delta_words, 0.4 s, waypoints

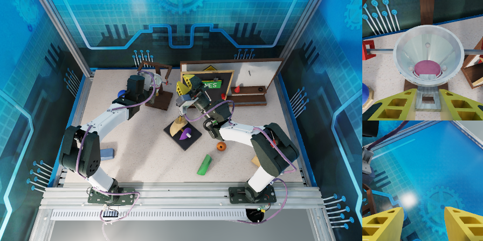R 1 607 524, -65 -41 64, 52 -85 -1, 41. L -154 766 610, 22 56 80, 96 0 -27, 21. Camera 961, -1 87 50, 100 1 0

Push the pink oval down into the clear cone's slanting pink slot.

R right 0 tipaway 0 open 1 L right 0 tipaway 0 close 4
